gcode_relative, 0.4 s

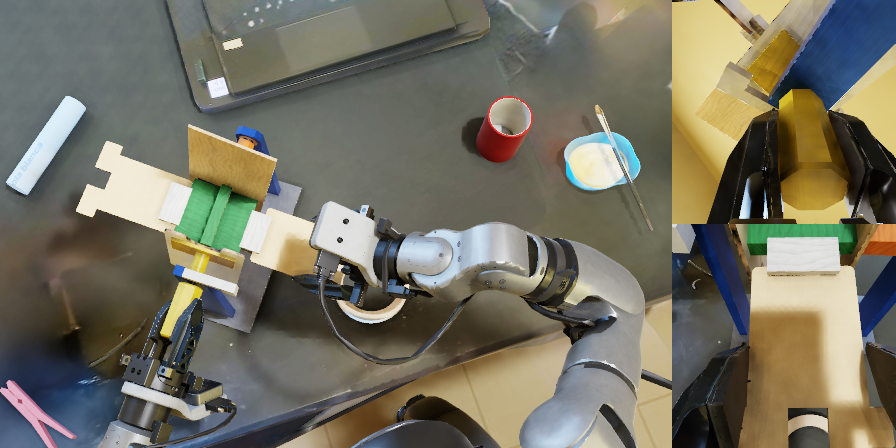R 307 -52 162, 59 55 -58, 69 -72 1, 64. L 316 97 172, 68 -73 1, 60 56 -57, 26. Camera 96 35 979, 26 -15 -95, -49 -87 0

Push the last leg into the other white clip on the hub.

T1 G91 G1 X-1.9 Y-2.9 Z-4.5 A-0.8 B0.6 C0.2 S23.3
T2 G91 G1 X0.3 Y0.2 Z0.0 A0.0 B0.0 C0.0 S0.0
